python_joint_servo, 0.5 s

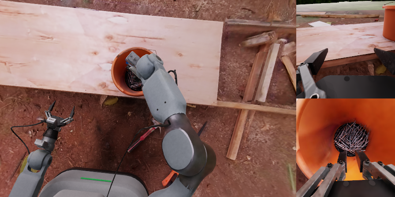R joints 35 66 -109 64 86 -36 -31, 596 -168 162, 7 16 -98, 83 -56 -4, 20. L joints 96 -75 -26 -102 -8 -6 2, 415 206 118, 95 -16 -28, -17 -98 -2, 101. Camera 418 -228 1166, 7 0 -100, 11 -99 0
right.servo_j([0.619, 1.157, -1.896, 1.120, 1.496, -0.629, -0.543])
right.gripper.move(0.020)
left.servo_j([1.675, -1.316, -0.462, -1.788, -0.144, -0.112, 0.042])
left.gripper.move(0.101)

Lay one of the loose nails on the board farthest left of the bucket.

right.servo_j([0.544, 1.225, -1.983, 1.031, 1.566, -0.538, -0.528])
